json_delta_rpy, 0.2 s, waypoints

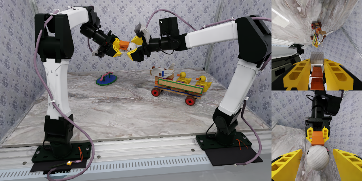R 324 29 294, 39 90 -20, 87 -29 40, 76. L 354 86 272, -1 -81 -59, 87 -29 40, 29. Camera -441 78 510, 86 -8 -50, -9 -100 0

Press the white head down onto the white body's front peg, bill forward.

{"right": {"position": {"x": -0.1, "y": 0.0, "z": 0.1}, "grip": 0.37}, "left": {"grip": 0.00}}
